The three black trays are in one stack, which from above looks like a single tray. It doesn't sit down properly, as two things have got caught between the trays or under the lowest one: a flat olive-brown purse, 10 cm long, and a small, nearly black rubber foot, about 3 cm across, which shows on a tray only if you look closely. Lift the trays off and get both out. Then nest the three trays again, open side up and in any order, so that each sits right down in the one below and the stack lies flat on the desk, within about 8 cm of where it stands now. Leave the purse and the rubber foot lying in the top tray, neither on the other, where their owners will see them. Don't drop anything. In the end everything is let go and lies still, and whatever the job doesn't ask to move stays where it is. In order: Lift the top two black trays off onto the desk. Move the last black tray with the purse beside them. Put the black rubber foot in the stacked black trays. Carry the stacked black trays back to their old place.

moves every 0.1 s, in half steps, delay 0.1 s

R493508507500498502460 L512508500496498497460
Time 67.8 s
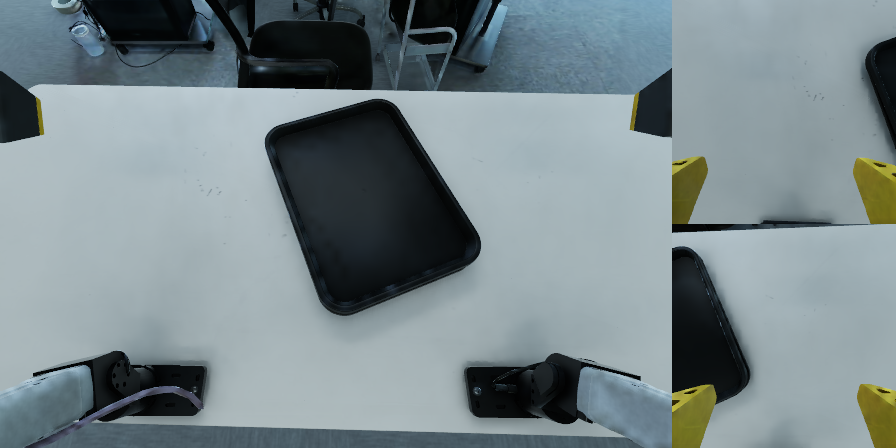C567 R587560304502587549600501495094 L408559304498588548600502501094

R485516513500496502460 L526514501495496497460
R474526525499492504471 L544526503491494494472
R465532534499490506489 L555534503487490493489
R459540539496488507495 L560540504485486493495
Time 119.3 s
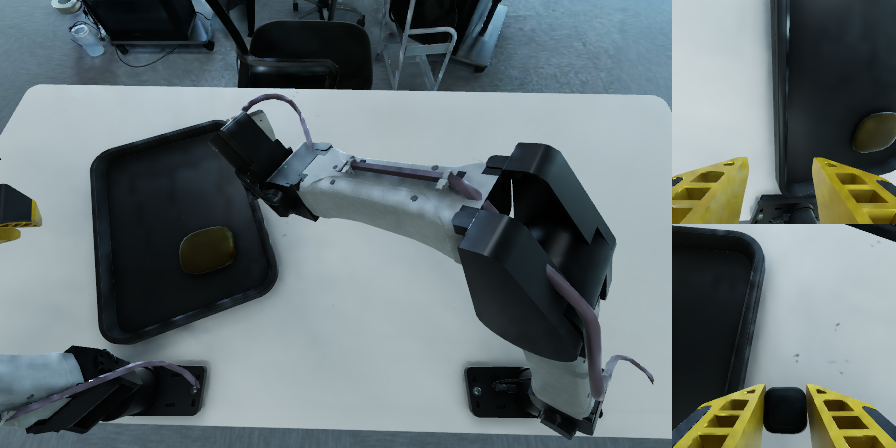C567 R462620332469571563589498546025 L380604293525596509591473532040

R400476482499456506490
R400476480499456506490
R402482480501458506490
R402488478500458508490
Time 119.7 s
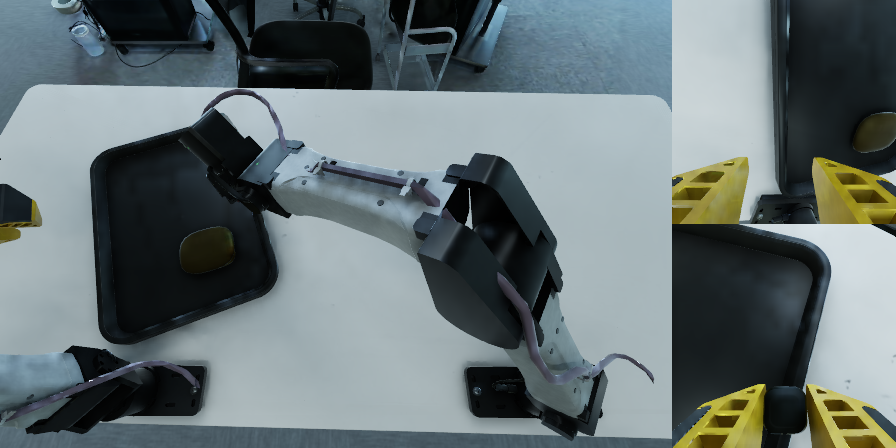C567 R449620330459572556580498560025 L380604293525596509591473532040

R430488484498468508490
R449494488499476506490
R459496492498480508490
R466504495500486508490
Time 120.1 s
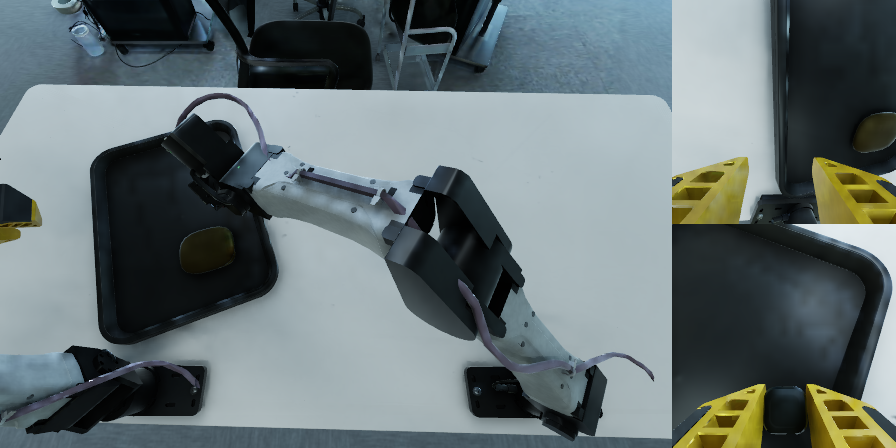C567 R438623327451572549569498572025 L380604293525596509591473532040

R471512494500488508490
R476512495500490508490
R483506494499492506490
R489510494497494504490
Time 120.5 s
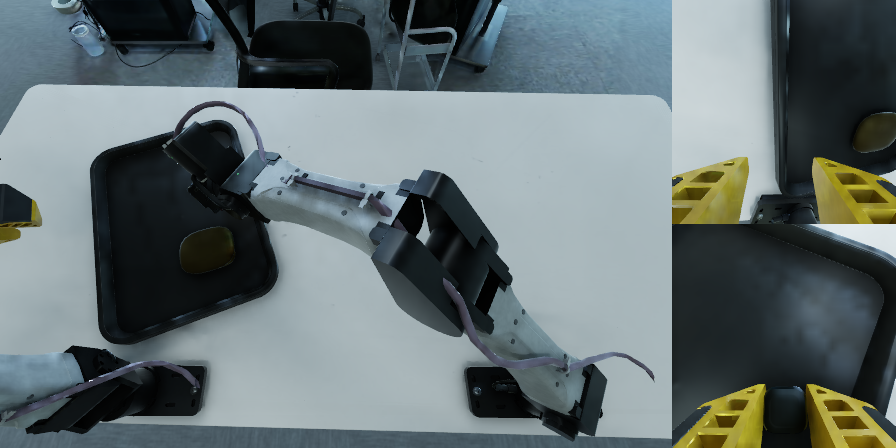C567 R436626327448571548566498575025 L380604293525596509591473532040

R491516494495494503490
R491520494495494503490
R493520493495496503490
R493520493497496504490
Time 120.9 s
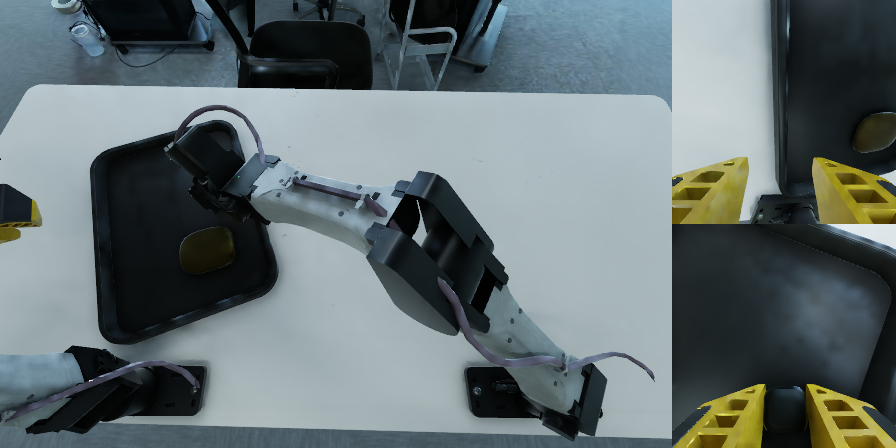C567 R435628327448570548566498575025 L380604293525596509591473532040

R495520493497496504490
R495518493496496501490
R495514493496496501490
R493506493495496503490
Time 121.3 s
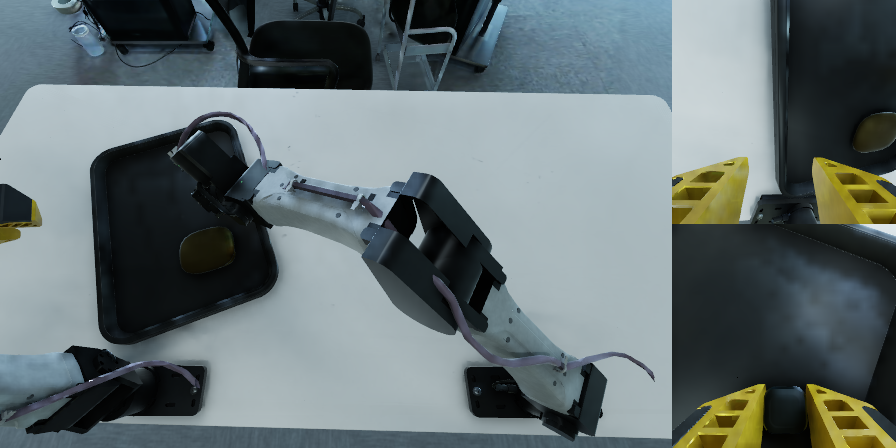C567 R435630327447570548566498575025 L380604293525596509591473532040

R493500494495496503490
R493500494495496503490
R493500494497496504490
R493498494
R493498494
R496500497
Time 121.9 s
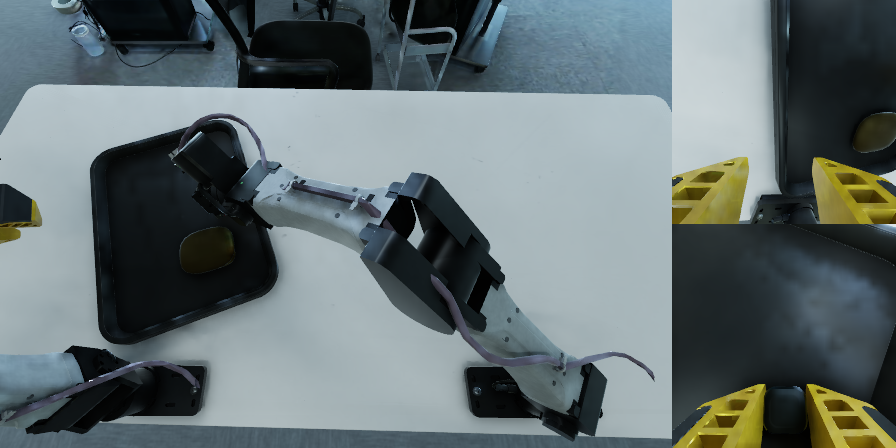C567 R435631327447571547565499576025 L380604293525596509591473532040

hold
hold
hold
hold
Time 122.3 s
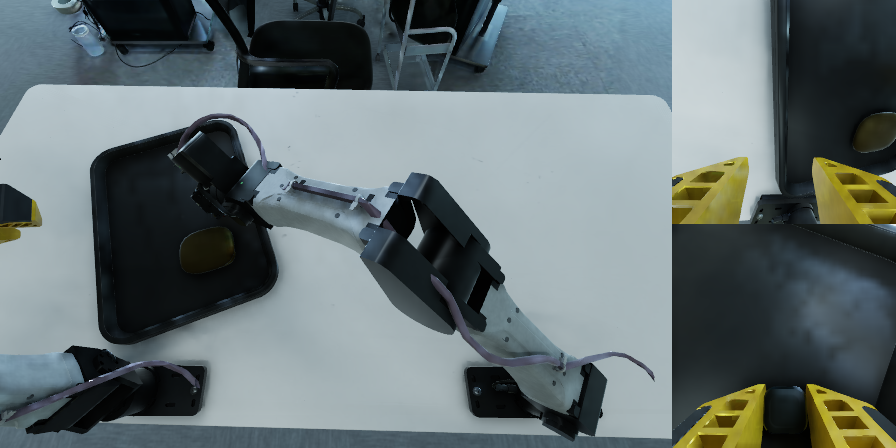C567 R434631326446570546565500576025 L380604293525596509591473532040

hold
R502500502500500500520
R502500500500500500520
R502500500500500500513
hold
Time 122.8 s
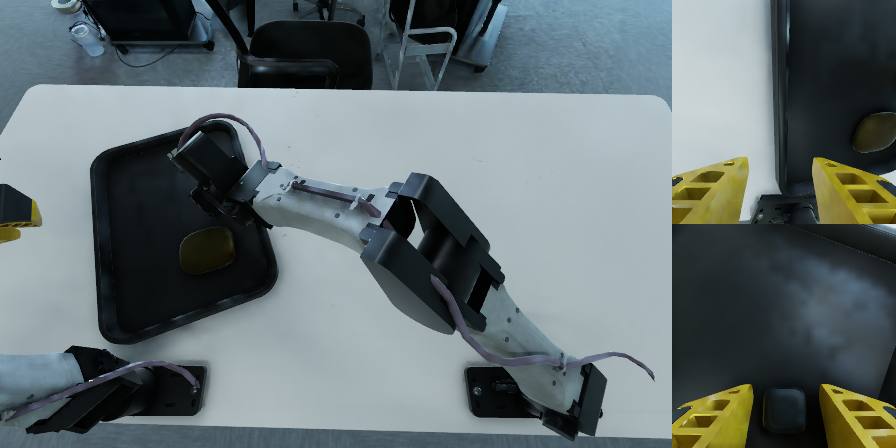C567 R434631326445570546565500576043 L380604293525596509591473532040

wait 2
R500484500
R502470500
R502448502
R502424502
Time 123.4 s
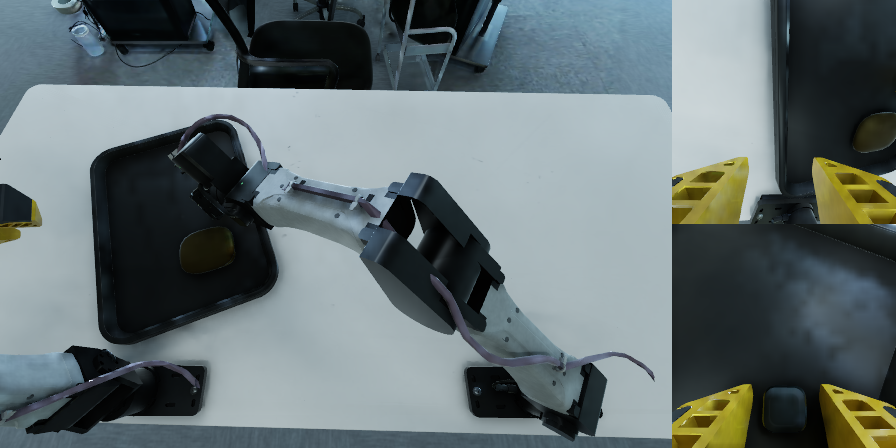C567 R434631326446571545564500577044 L380604293525596509591473532040

R501404506
R498384510504504509500
R510368512501514515500
R523354515498522520500
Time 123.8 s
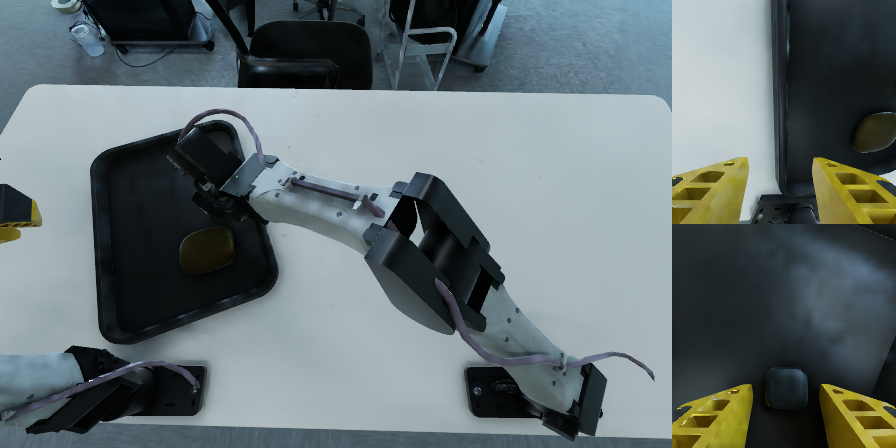C567 R436631324450576541563500577044 L380604293525596509591473532040

R516358520502520521500
R533370517498528522500
R554394515488536518500
R576410516482544517500
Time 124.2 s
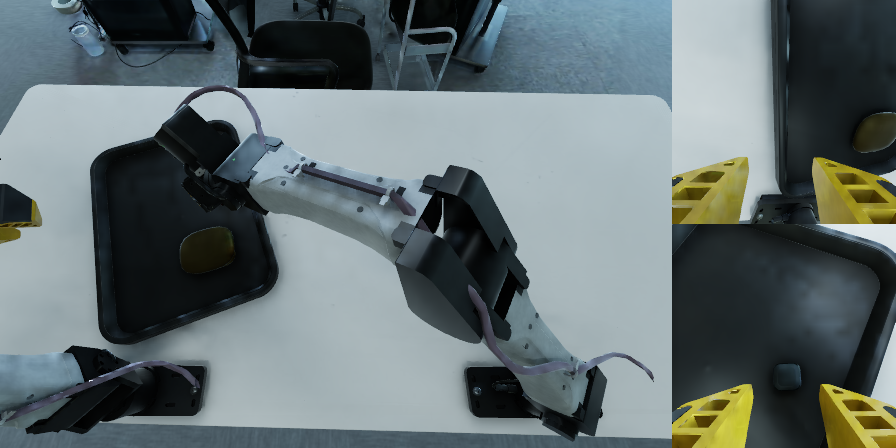C567 R439619323450576542570507571044 L380604293525596509591473532040

R579412522482546517500
R561418523489538516500
R553424521491534516500
R550432514491532514500
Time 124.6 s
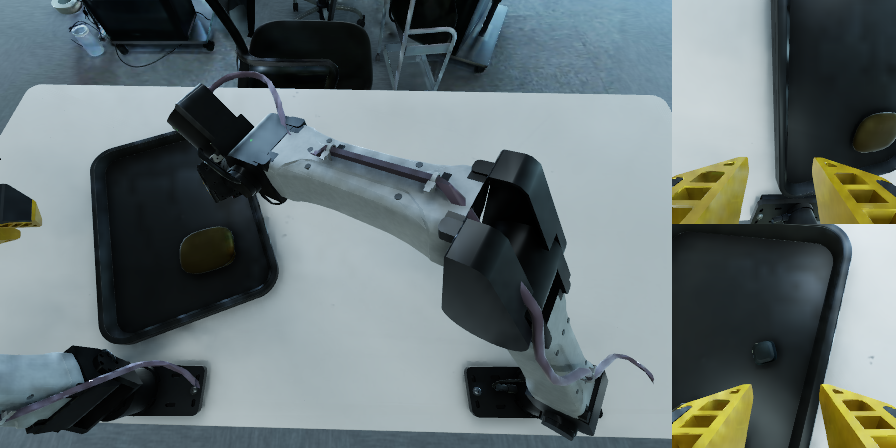C567 R449614323455579542581516557044 L380604293525596509591474532040

R553436513491530513500
R546434515495528513500
R542432517498524512500
R538436516498522510500
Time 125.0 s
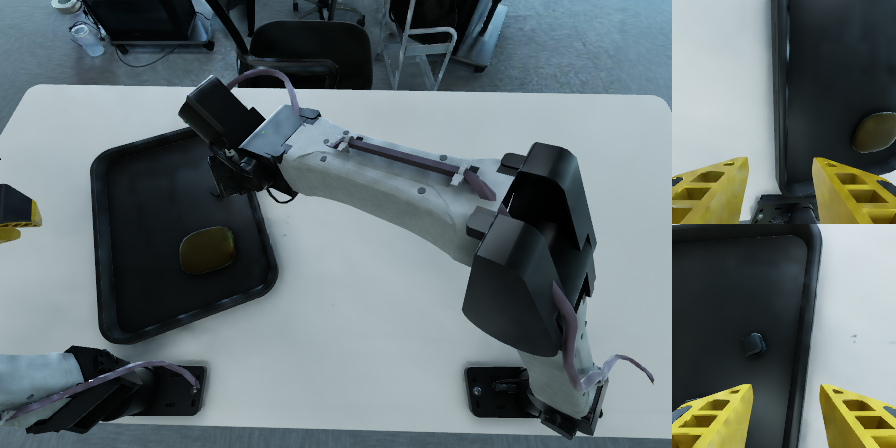C567 R454613323458581541586522545044 L380604293525596509591473532040

R536440515500520510500
R536440515500518510500
R536440515500518508500
R532438515502516509500
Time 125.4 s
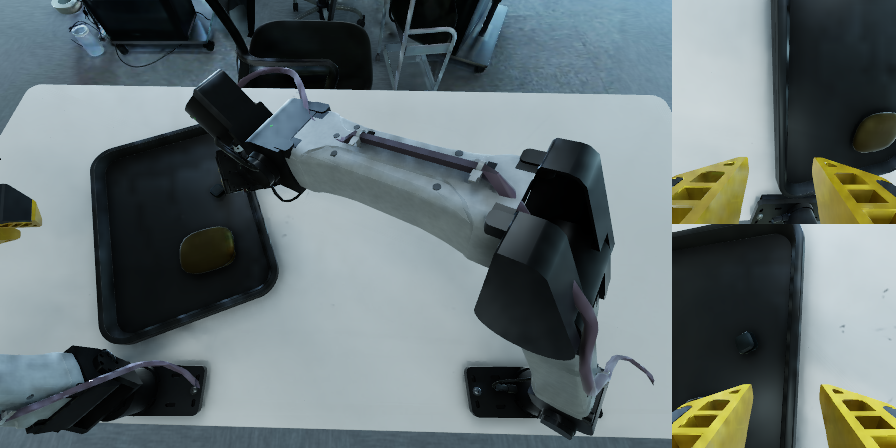C567 R458612323460582541589525539044 L380604293525596509591473532040

R526440513504512509500
R522444515505510507500
R517446516507508507500
R517446516507508507500
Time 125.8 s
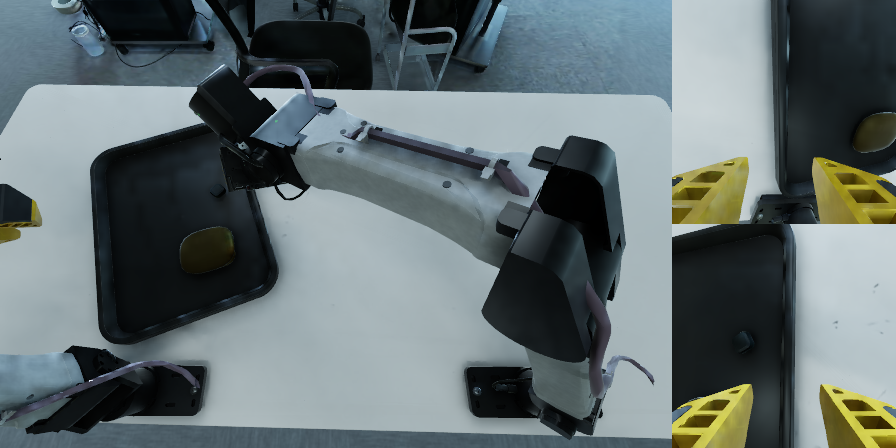C567 R459611323460582541590526535044 L380604293525596509591473532040

R515446515507508507500
R515446515507506506500
R514452513507506506500
R508466510505504503500
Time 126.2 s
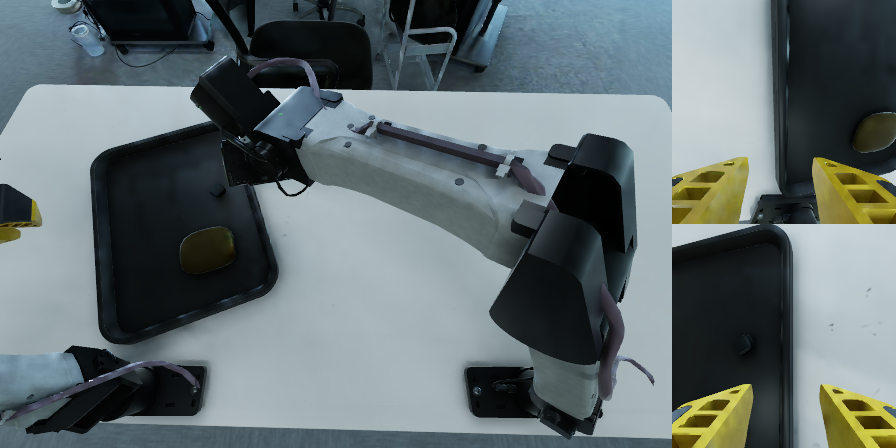C567 R461608324460581542590527534044 L380604293525596509591473532040

R503484505
hold
hold
hold
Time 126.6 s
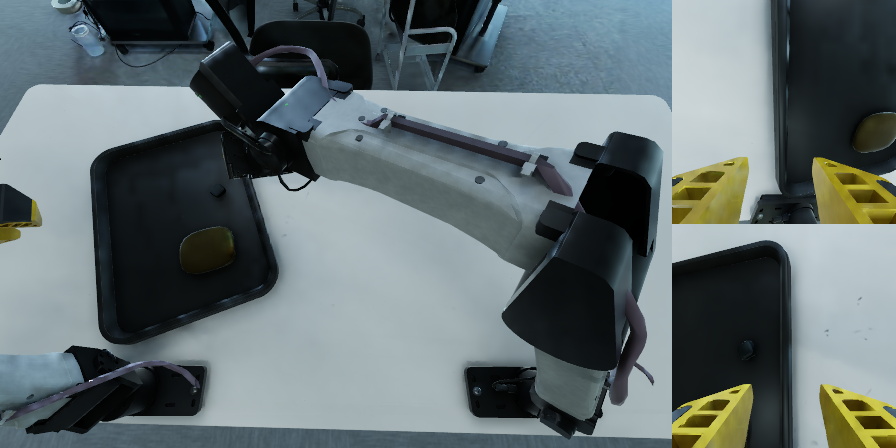C567 R462605325460580544590527533044 L380604293525596509591473532040

hold
R496498501
R496498501
R495498503
hold
R498504500
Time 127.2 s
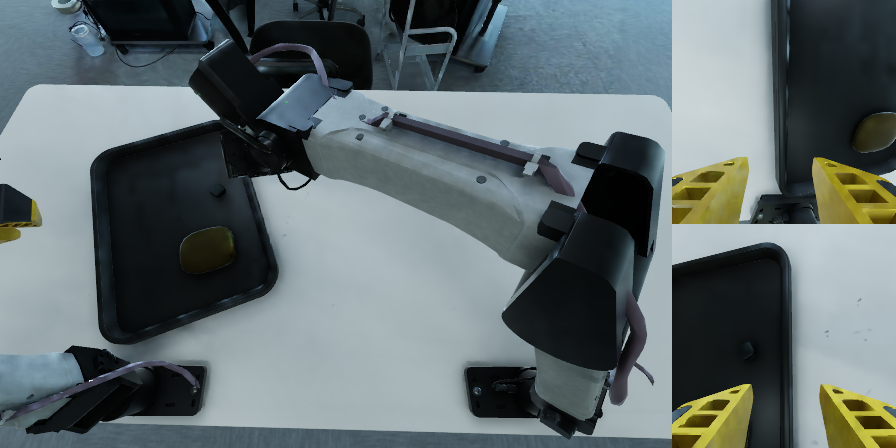C567 R461604325459580545590527533044 L380604293525596509591473532040

R498506500
R500506500
R496518499 L502512502
R492530498 L504524503
R489550496 L512544502
R487574491 L518562500
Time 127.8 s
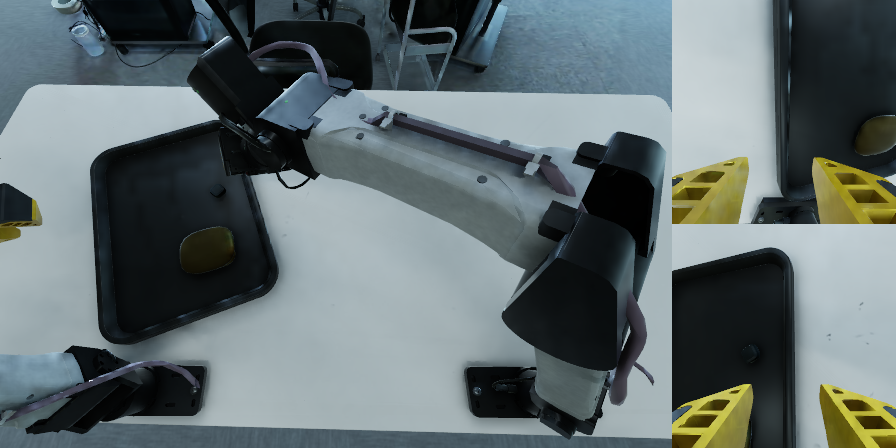C567 R460602326458578546590529533044 L379605293524597510591474532040

R489604485495500493500 L525572499
R491624482492500490500 L528576502495500497500
R491630476490498488500 L534578503495500495500
R488622471492498488500 L535574501495500495500
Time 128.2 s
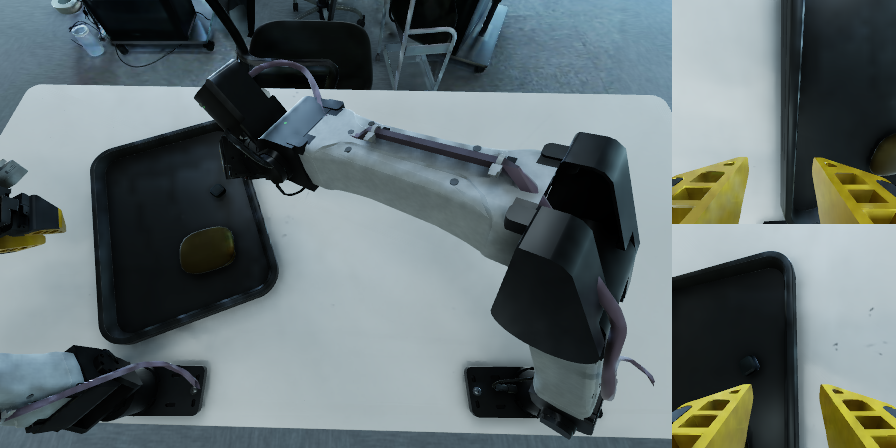C567 R458610328457576548590530533044 L380615295523597511591475533040

R490596471492498490500 L529554496495500495500
R491588472494498491500 L527546495495500495500
R495580476493498493500 L525542499
R497578475494498491500 L525540497497502495500
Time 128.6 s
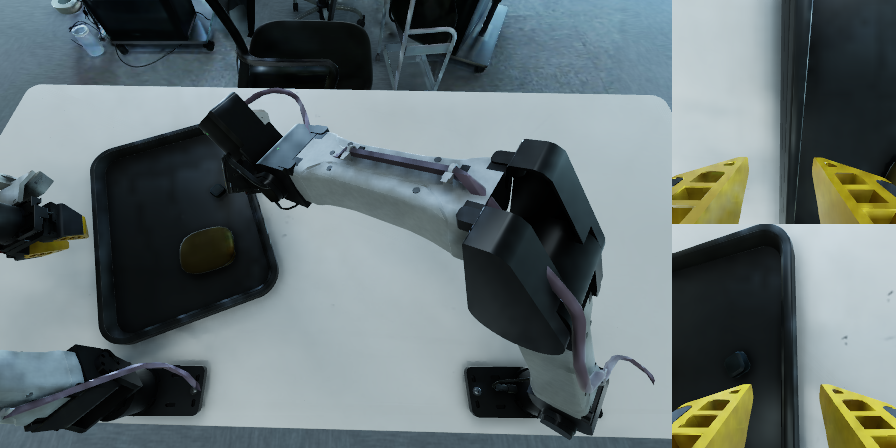C567 R456619327457576548590530532044 L382623295523597511591475534040

R499580473492498490500 L527538495495502495500
R497576473494496491500 L525532497
R497572473494496491500 L523530497
R500570471494496491500 L521526496
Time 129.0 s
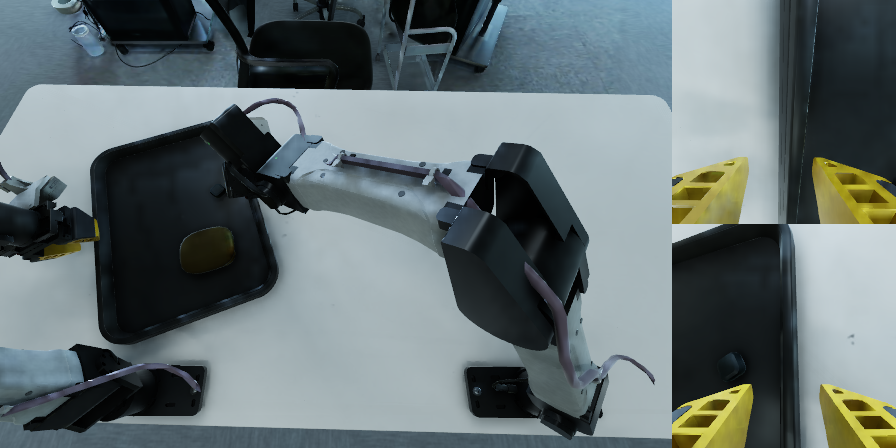C567 R455623327457577548590530532044 L383628296523597510591475534040

R502568472494498491500 L521526496
R501568474494498491500 L523528497
R501570474494498491500 L524528495
R501566474494496491500 L522522494
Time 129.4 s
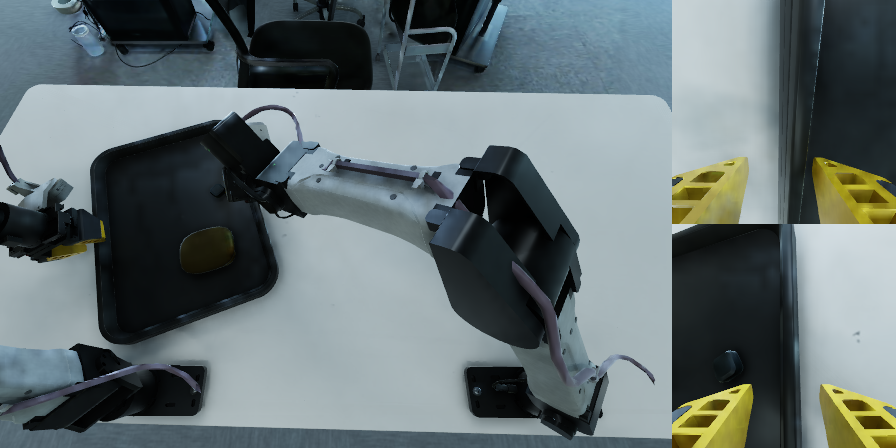C567 R454625327457577548590530532044 L384630296523597510591475534040

R503558474494496491500 L520516494
R505552475494496491500 L517512495
R505552475494496491500 L517512495
R505552475494496491500 L517512495
R505552475494496491500 L517512495
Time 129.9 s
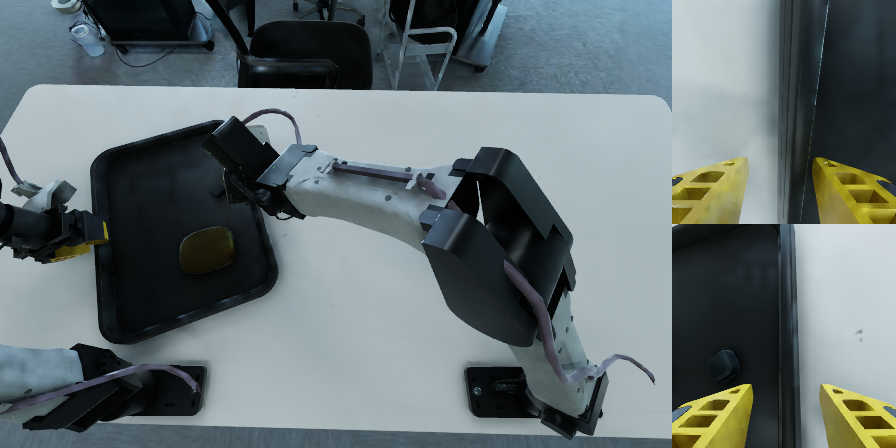C567 R454627326458577548590530532044 L384631296523597509590475534040

R504544478495498493500 L515510495
R503528486 L509506498
R501508496 L504502501
hold
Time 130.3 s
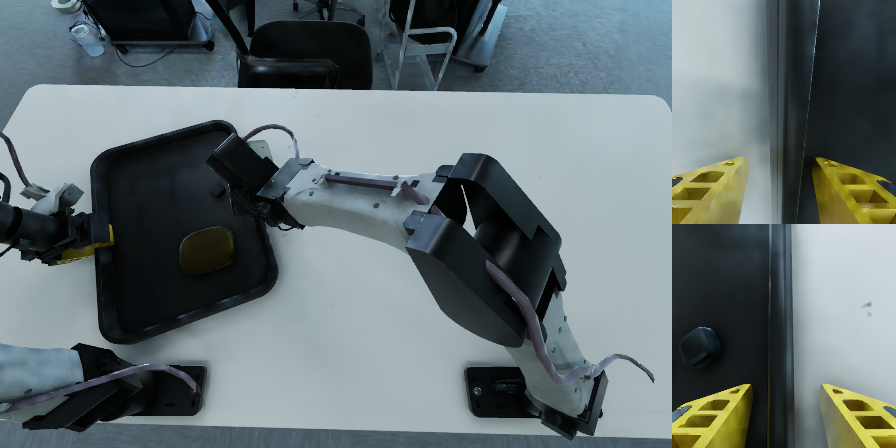C567 R454633323460580545591527533044 L386633295524597508591474534040

R500496502
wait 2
R500498500500500500460 L502500500502500500460
R500498500500500500460 L500500500502500500460
R502500500498500500480 L498500498500500502484
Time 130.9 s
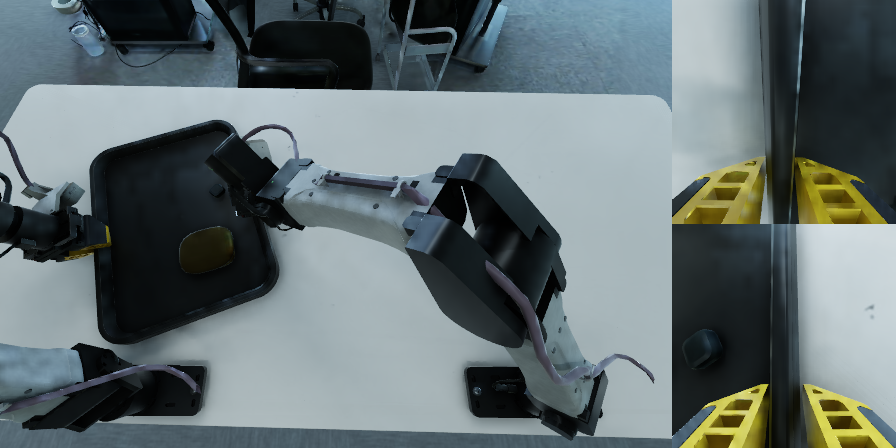C567 R454633323459579546590528533020 L387633296526596510590472533018

R504500499498500498482 L495500495497500504483
R504500501498500498482 L495500495497500504483
R502500500498500498482 L495500495497500504483
L495500495
L495500495
L495500495
L495500495
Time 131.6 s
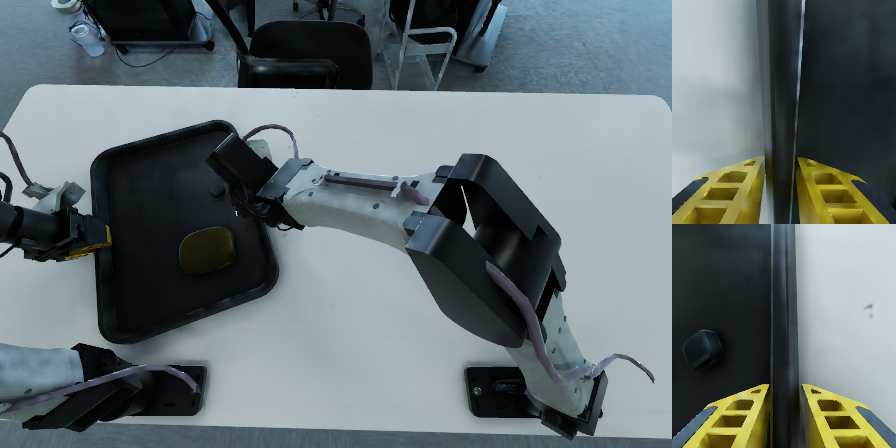C567 R454633323460579546591528532019 L387633296526596510590472533019

L495500495
L495500495
L496500497
L496500497
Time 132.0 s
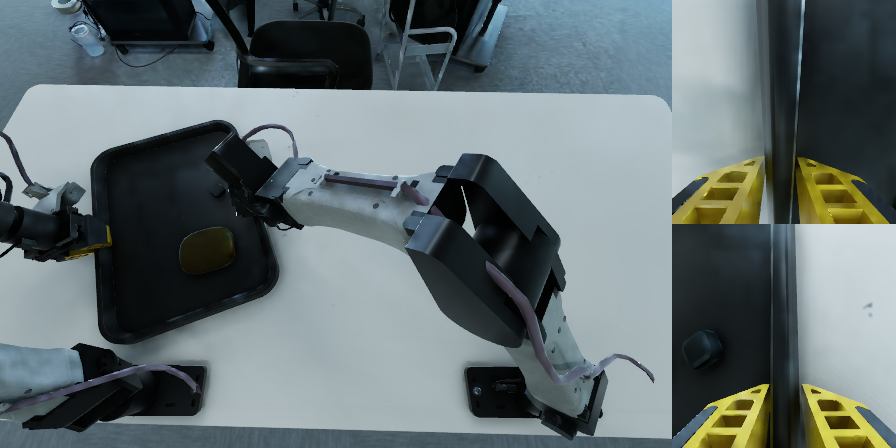C567 R454633323460580545591528532019 L387633296526596510590472533019

L496500497
L496500497
L496500497
L496500497
L496500497
L496500497
L496500497
L496500497
R500490500 L496490497
R500480500 L498478498
R500464500 L496464501
R500450502 L495450505
R499452506505500503490 L491452513505500503490
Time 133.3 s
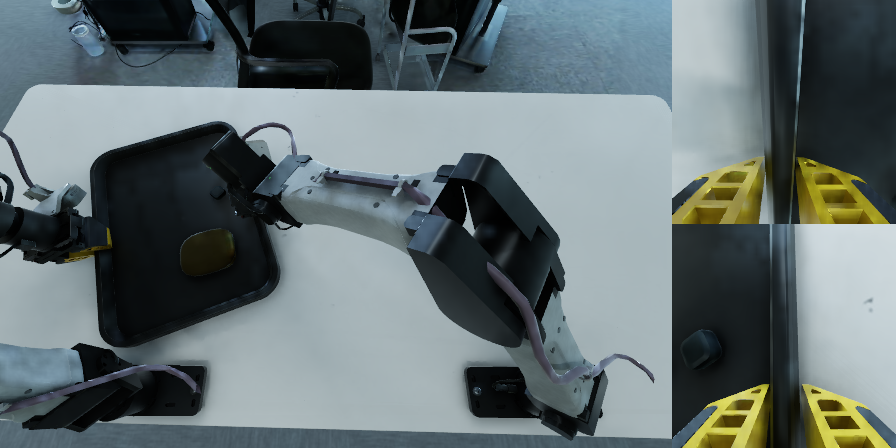C567 R454633322461581543591527532019 L388632294527596506590473534019

R500454510507502506490 L490456518511500504490
R502456513509504504490 L491462523514500503490
R500456510509502504490 L491464523514502503490
R500456510509504504490 L493464525514502503490
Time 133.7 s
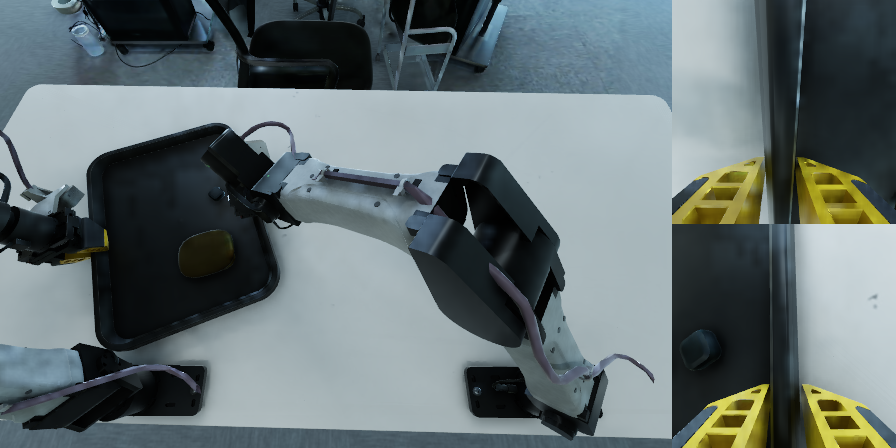C567 R454632322460582541590527533019 L388631293526596504590474535019

R502456511509504504490 L493464525514502503490
R502458513509504504490 L493468525516502503490
R503460513510504502490 L493474525516502503490
R503466513510504500490 L495480524514502501490
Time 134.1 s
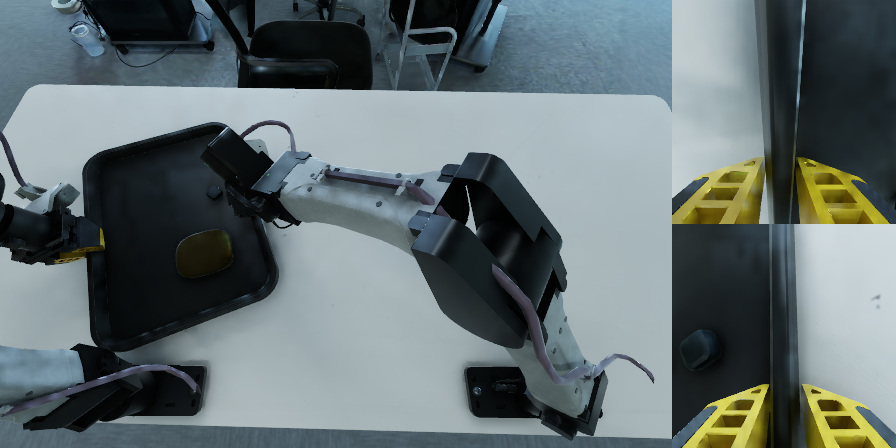C567 R453631321459582541590529533019 L387629293525597504590475535019

R504474511508502500490 L498488520510502500490
R503484507 L499494514
R500492502 L498498508
R500496500 L497500504
